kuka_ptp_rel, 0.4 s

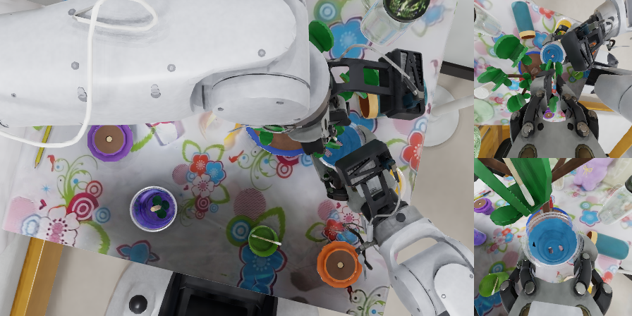R joints -80 -39 47 -115 -53 4 16, 387 -82 131, 65 62 -44, 69 -73 -1, 75. L joints -8 -64 3 -96 -6 -8 -62, 382 -37 272, -2 -42 -91, -96 -23 13, 3. Camera 281 65 849, 6 0 -100, 24 -97 2

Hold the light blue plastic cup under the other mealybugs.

R: GRIP(68.4)
L: PTP_REL {A1 -0.05, A2 0.07, A3 -0.04, A4 -0.05, A5 -0.04, A6 0.00, A7 -0.05}
L: GRIP(0.0)
